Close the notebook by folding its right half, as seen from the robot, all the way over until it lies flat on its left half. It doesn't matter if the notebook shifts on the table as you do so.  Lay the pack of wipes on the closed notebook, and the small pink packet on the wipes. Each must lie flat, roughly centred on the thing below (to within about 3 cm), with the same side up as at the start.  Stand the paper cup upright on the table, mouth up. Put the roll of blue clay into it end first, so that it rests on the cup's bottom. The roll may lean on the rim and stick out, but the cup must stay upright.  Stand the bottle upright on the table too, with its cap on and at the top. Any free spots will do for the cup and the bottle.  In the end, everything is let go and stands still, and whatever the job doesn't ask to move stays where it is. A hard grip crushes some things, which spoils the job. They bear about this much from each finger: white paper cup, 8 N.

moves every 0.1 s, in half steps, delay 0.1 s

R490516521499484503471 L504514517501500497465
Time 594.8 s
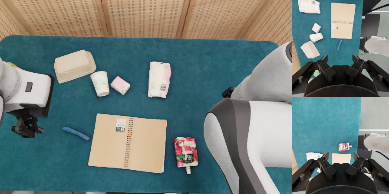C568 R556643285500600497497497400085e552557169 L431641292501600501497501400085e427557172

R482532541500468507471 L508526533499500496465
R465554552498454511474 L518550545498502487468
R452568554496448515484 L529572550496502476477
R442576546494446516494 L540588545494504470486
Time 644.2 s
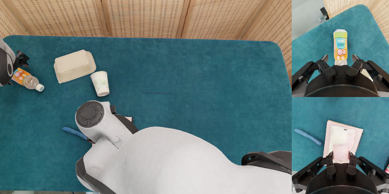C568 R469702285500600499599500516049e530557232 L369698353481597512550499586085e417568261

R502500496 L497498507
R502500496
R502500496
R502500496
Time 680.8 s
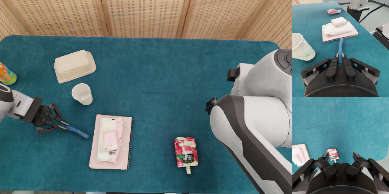C568 R565662297500600500598500481084e561551188 L422706300566572478468500405010e408563249

L506400491499480553490
L502408489500480558490
L501414490500480558490
L500418493500478558490
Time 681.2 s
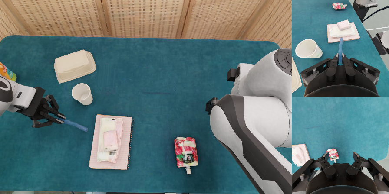C568 R565662297500600500598500481084e561551188 L423692302550585484478495403010e420553233

L498420497501478559490
L498424504501478559490
L498426508503476558490
L500428514503476558490
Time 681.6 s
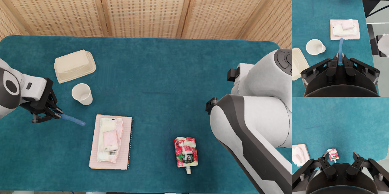C568 R565662297500600500598500481084e561551188 L424679304528595488489491401010e430549218

L502432521503476558490
L503436527503476558490
L506436537504476557490
L508438545503476555490
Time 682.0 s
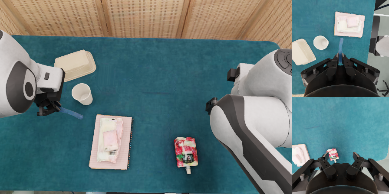C568 R565662297500600500598500481084e561551188 L427669308503600492502492400010e437549209

L507440550501474555490
L507446558501474555490
L508454567501474555490
L511470570500474550490
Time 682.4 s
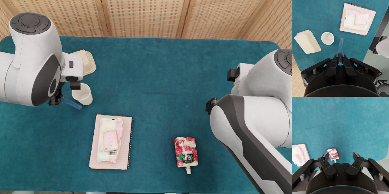C568 R565662297500600500598500481084e561551188 L430661314477597494513497401010e440550209

L512484572498476544490
L508494567500478536490
L501500552499482524490
L497506545501484519490
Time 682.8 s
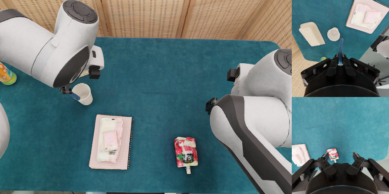C568 R565662297500600500598500481084e561551188 L434657321457590492521501402010e438550219

L493508540501486519490
L494506538501488519490
L499506534501490519490
L501506533501490516490
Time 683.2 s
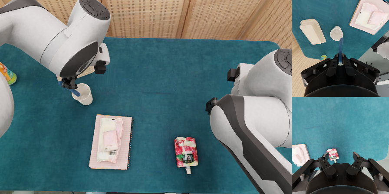C568 R565662297500600500598500481084e561551188 L434659325452587489526502403010e434551228

L501506531502490518490
L501506531502490518490
L500502529503492515490
L499500524503494512490
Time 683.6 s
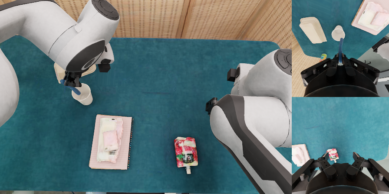C568 R565662297500600500598500481084e561551188 L435660327448584488528503404010e432553234

L494496521504494509490
L492494517504494509490
L491492516503494508490
L491492516503496508490
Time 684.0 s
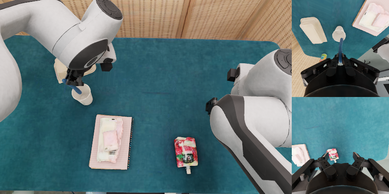C568 R565662297500600500598500481084e561551188 L436661328447584487529503404010e431554236

L492492513503496508490
L492492513503496508490
L492492513503496508490
L492492513503496508490
L492492513503496508490
L492492513503496508490
L493494512503496508490
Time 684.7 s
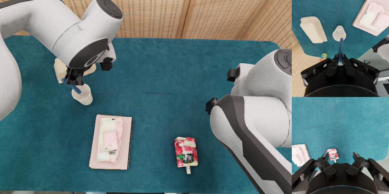C568 R565662297500600500598500481084e561551188 L436661329446583487529504404010e431554237

L497498509
L499502506
hold
hold
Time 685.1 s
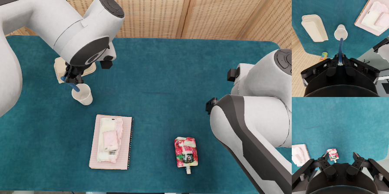C568 R565662297500600500598500481084e561551188 L435660330444582487530505405010e431554238

hold
hold
hold
hold
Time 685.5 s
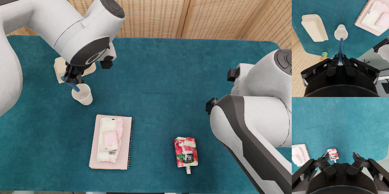C568 R565662297500600500598500481084e561551188 L435660330444582487531506405010e430555239

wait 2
L505528504
L512556507
L512584507
L512598507
L509598506
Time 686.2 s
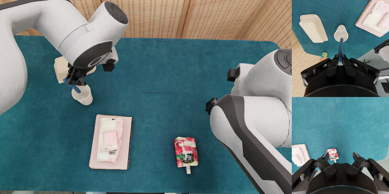C568 R565662297500600500598500481084e561551188 L436666330442581487531506405010e429556243

L504584507
L503568505501502494490
L502554506504502495490
L502542506505502497490
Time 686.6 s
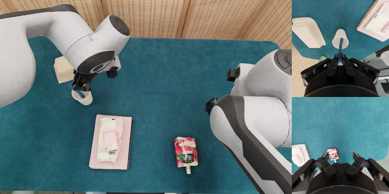C568 R565662297500600500598500481084e561551188 L437678330443581485531504405010e426560251

L503536505505502497490
L502530503
L501528502
L501526502
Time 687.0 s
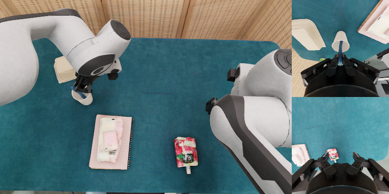C568 R565662297500600500598500481084e561551188 L437682331443581486531505405010e426562253

L501524502
L501524502
L501524502
L501520502
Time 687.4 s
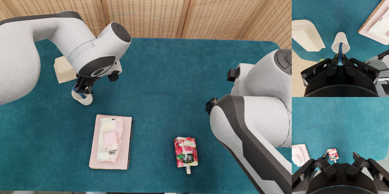C568 R565662297500600500598500481084e561551188 L437684331443581486531505405010e425563255

L500516500
L498512501
L499508503
L499508503
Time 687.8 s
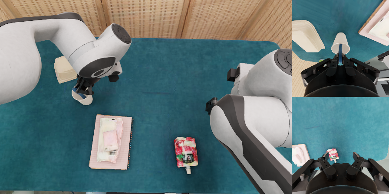C568 R565662297500600500598500481084e561551188 L437686331443581485531505405010e425563255

L501508502
L501508502
L501508502
L499506498
L498504497
L497500495
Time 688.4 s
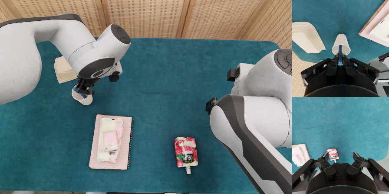C568 R565662297500600500598500481084e561551188 L437687331444582487531505405010e425563255

L498496497
L498496497
L496496498
L496496498
L496496498
L498494497
L498494497
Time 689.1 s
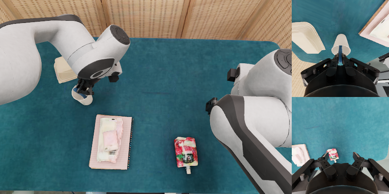C568 R565662297500600500598500481084e561551188 L437687331445582487531505405010e425563255

L498494497
L498494497
L499494498
L499494498
hold
